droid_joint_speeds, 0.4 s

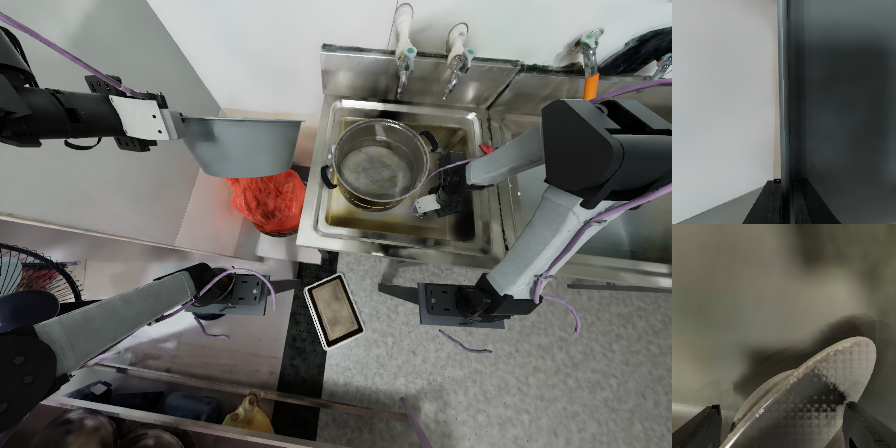R joints 2 130 51 -7 19 -105, 316 -355 -116, 9 -32 -94, 96 27 0, 50. L joints 23 72 65 -47 34 110, 326 346 250, 66 -33 -67, -71 0 -70, 5. Camera 43 17 542, 27 2 -96, 5 -100 -1

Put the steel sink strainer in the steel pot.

[0.01, -0.03, -0.01, -0.02, 0.01, -0.01, 1.00, 0.00, 0.00, 0.00, 0.00, 0.00, 0.00, 1.00]
